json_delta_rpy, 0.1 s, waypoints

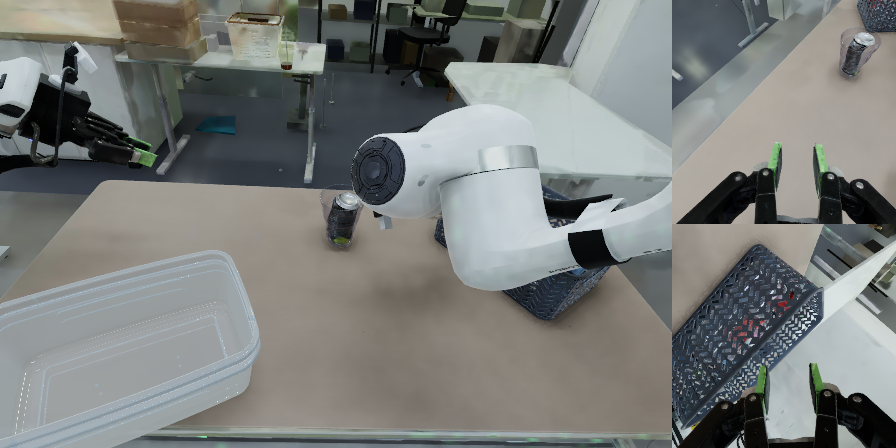R 456 -226 188, 63 -59 -50, 73 26 63, 41. L 502 336 220, 42 -68 -60, -85 -52 0, 34. Camera -88 35 552, 78 -5 -62, -2 -100 6

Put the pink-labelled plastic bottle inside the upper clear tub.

{"right": {"position": {"x": -17.5, "y": -40.6, "z": 0.0}, "rotation": {"roll": 8.7, "pitch": -1.2, "yaw": -9.9}}, "left": {"position": {"x": 0.4, "y": -0.2, "z": -0.1}, "rotation": {"roll": 0.5, "pitch": 0.3, "yaw": 0.2}}}
